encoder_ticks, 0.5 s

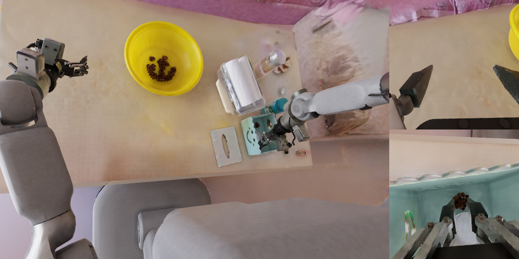R joints -148 -56 31 85 -44 26 9, 228 -407 18, -35 3 -94, -13 99 8, 21. L joints 65 -78 -48 -93 11 28 43, 532 321 133, 77 -25 -59, -31 -95 1, 88. Camera 151 200 850, 17 -34 -92, -7 -94 33
362,1415,2396,3014,1552,2342,2153,21,2783,1157,1501,993,2173,2366,2532,88

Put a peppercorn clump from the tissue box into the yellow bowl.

411,1417,2378,3037,1546,2361,2159,0,2783,1157,1501,993,2173,2366,2532,88
